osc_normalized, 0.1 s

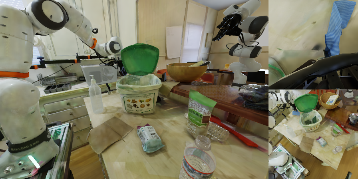R 578 352 171, 17 -5 -98, 70 71 8, 12. Camera 283 -509 381, 38 86 -34, 91 -41 -4

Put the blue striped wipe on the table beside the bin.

[-0.034, -0.029, -0.057, 0.000, 0.000, 0.000, 0.99]
